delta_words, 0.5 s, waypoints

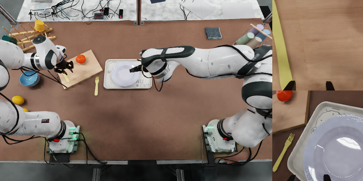R -29 852 473, -67 72 19, 70 52 49, 37. L -520 955 517, 0 100 -1, 89 0 47, 40. Camera 1040, -1 93 36, 100 1 0

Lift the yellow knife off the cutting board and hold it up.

R left 99 up 1 near 10 tipaway 17 ccw 11 tipright 9 open 6 L left 79 down 16 away 17 ccw 11 close 1
